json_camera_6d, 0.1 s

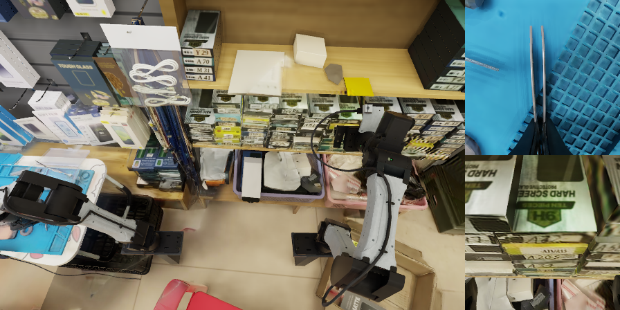R 368 -75 762, 4 -41 91, 100 2 -4, 98. L -665 217 878, -8 32 94, 90 -38 20, 6. Camera 874, -1 -52 -86
{"right": {"position": [0.368, -0.075, 0.762], "rotation": [0.000, -0.910, -0.414, 0.999, 0.019, -0.040], "gripper": 0.098}, "left": {"position": [-0.665, 0.217, 0.878], "rotation": [-0.425, -0.867, 0.260, 0.902, -0.382, 0.202], "gripper": 0.006}}

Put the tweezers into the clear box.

{"right": {"position": [0.368, -0.075, 0.762], "rotation": [0.000, -0.910, -0.414, 0.999, 0.018, -0.040], "gripper": 0.098}, "left": {"position": [-0.666, 0.211, 0.867], "rotation": [-0.426, -0.867, 0.260, 0.902, -0.382, 0.202], "gripper": 0.000}}
